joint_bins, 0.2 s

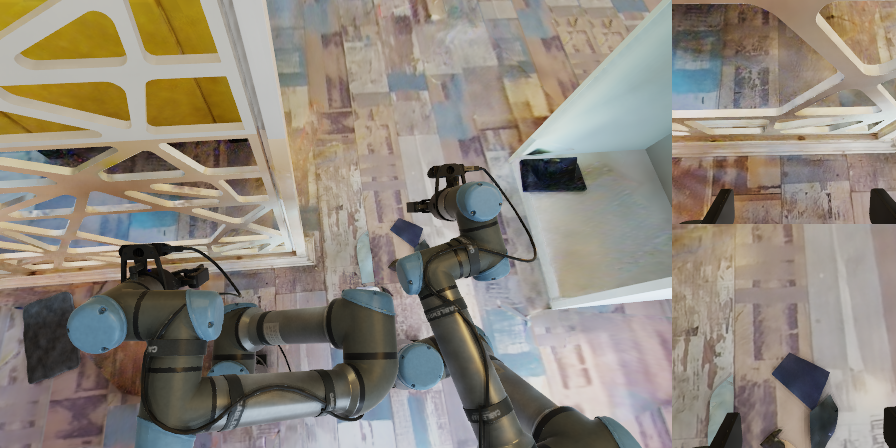R joints -77 -62 -118 -69 84 12, 410 -320 340, 38 -3 -92, 0 -100 3, 88. L joints -4 -36 -108 -125 63 86, 262 306 425, 47 -3 -88, -2 -100 2, 87. Camera 60 3 1210, 34 -7 -94, -9 -100 4

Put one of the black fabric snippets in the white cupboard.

115 102 110 152 135 121 255 128 128 128 128 128 128 254
